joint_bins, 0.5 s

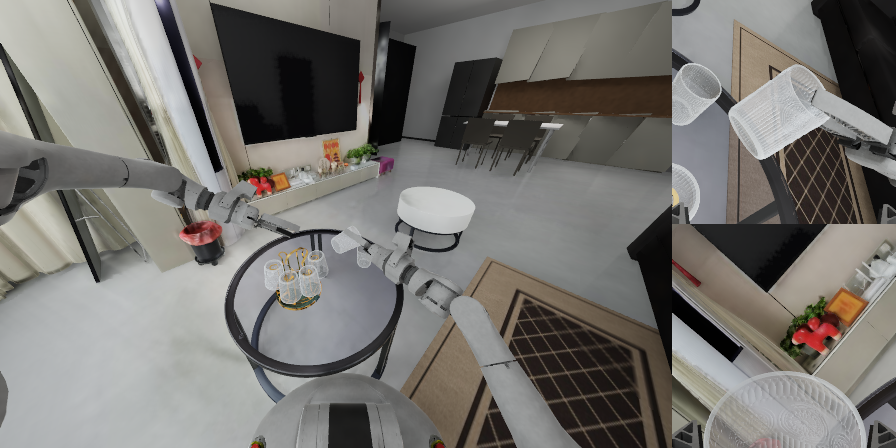R joints -57 -14 -2 -114 64 -33 2, 621 -41 268, 82 56 -9, 32 -59 -74, 86. L joints -64 52 142 -66 -103 29 -70, 569 174 333, 10 -86 -50, -63 -44 64, 97. Base. Camera 44 25 696, 84 0 -54, 0 -100 -1

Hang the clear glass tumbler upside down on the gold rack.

115 145 138 150 165 141 192 149 171 141 111 115 46 143 135 208 128 128 128
